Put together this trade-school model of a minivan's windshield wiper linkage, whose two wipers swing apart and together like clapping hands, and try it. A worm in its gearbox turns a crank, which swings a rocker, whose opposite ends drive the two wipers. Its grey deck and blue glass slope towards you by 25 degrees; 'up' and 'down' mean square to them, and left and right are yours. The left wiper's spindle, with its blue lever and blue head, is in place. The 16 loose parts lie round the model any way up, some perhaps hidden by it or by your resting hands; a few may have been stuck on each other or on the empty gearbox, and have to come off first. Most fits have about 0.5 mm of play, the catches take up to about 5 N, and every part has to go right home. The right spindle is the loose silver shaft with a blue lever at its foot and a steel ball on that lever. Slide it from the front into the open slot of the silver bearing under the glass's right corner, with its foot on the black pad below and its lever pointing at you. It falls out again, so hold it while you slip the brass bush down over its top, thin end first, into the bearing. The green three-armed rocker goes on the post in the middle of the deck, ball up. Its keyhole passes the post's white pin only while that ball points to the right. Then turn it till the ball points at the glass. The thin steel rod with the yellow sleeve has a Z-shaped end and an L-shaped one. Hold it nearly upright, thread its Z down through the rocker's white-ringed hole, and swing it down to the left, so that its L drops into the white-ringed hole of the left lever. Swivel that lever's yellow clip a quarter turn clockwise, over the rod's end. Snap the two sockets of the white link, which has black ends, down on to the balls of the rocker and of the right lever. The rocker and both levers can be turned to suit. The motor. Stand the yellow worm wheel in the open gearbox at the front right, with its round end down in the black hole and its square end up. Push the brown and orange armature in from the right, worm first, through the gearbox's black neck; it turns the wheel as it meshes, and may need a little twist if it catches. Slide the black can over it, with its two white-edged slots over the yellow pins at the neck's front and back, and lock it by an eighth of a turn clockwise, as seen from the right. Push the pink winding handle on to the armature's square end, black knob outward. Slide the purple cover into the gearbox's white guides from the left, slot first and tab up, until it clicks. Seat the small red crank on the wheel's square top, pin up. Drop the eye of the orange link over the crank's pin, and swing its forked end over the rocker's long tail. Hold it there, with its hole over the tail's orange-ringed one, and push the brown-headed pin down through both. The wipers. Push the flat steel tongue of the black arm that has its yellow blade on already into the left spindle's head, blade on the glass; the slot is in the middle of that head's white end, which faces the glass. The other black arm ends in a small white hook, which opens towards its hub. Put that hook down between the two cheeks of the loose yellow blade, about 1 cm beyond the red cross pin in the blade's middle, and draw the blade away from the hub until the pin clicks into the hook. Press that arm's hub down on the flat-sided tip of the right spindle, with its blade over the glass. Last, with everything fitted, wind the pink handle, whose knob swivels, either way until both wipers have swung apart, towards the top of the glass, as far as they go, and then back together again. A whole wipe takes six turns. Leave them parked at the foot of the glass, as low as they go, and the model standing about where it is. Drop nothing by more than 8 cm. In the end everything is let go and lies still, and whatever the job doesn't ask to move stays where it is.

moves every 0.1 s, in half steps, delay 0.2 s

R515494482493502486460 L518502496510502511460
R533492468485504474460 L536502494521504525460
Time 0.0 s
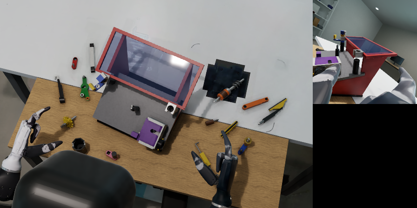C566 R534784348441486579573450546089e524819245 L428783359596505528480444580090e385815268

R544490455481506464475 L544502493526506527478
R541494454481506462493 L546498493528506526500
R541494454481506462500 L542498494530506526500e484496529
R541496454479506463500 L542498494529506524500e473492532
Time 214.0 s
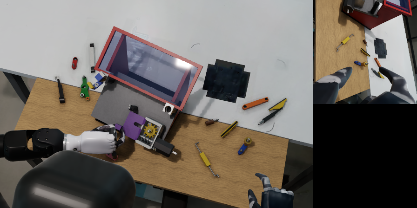C566 R562774318474561574528431567042e595732229 L470806366546537581588497452018e368773339

L501500497
hold
hold
hold
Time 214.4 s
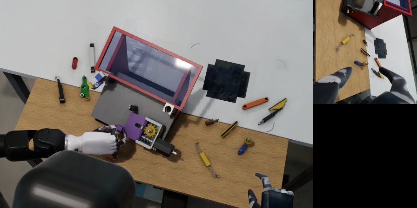C566 R562774318474561574528431567042e595732229 L471805366546537581588497452018e368773339

hold
L503500497
L508500497
L511500494498498501490
L512500492
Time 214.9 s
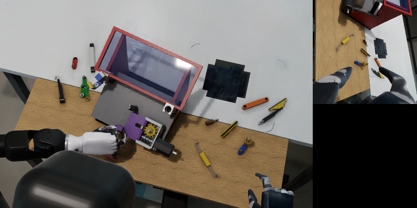C566 R562774318474561574528431567042e595732229 L471805366545537581588498452018e369773339

L512500492
L514500491
L514500491
L514500491
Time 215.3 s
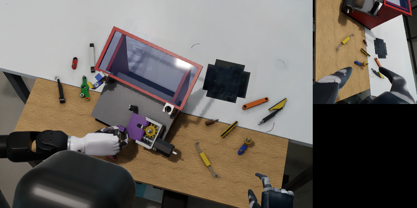C566 R562774318474561574528431567042e595732229 L473805365544538582589498453018e370774340

L512500492
L512498492
L510498492
L507498496
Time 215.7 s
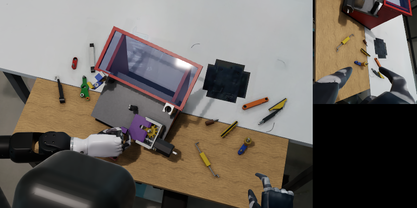C566 R562774318474561574528431567042e595732229 L475805364544538581589498454018e371775340

L505500496
hold
hold
hold
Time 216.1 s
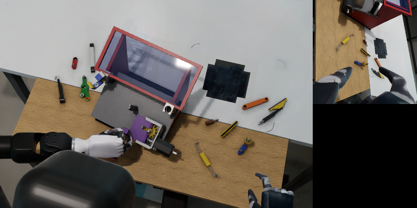C566 R562774318474561574528431567042e595732229 L475805364544538581588498453018e372776341

hold
L506498498
L511498494
L514498491
L516500490
L518498490
